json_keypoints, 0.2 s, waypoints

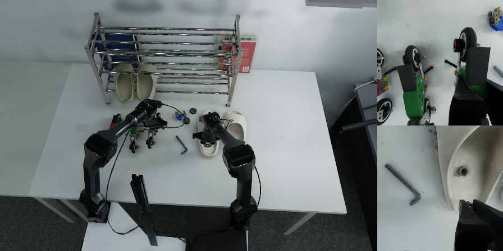R 316 -156 61, 0 0 -100, -3 -100 0, 15. L 389 101 85, 24 -3 -97, -15 -99 -1, 23. Camera -349 -123 1351, 51 4 -86, 6 -100 -1
{"right": {"points": [316.0, -156.2, 180.9, 316.6, -138.1, 60.9, 315.6, -173.6, 60.8]}, "left": {"points": [359.9, 104.2, 201.6, 386.1, 79.8, 85.1, 392.3, 122.1, 85.5]}}

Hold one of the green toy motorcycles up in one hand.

{"right": {"points": [316.7, -157.5, 181.7, 317.2, -147.3, 61.7, 316.6, -167.3, 61.7]}, "left": {"points": [359.3, 104.8, 202.4, 387.0, 90.6, 86.1, 390.1, 110.4, 86.1]}}
